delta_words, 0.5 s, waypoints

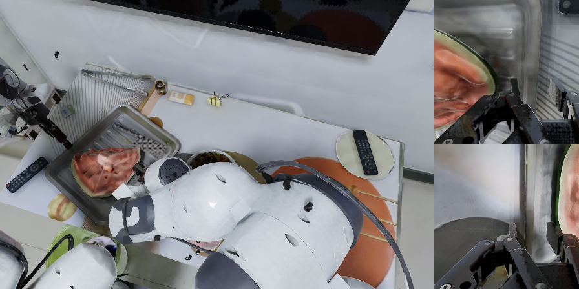R -213 907 339, -37 89 28, -69 -46 55, 40. L -497 907 476, 37 88 -30, -69 47 55, 41. Camera 951, 0 89 46, 100 0 0

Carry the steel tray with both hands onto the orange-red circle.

R left 9 down 20 away 7 tipaway 0 close 13 L right 7 down 20 near 6 tipaway 0 close 13
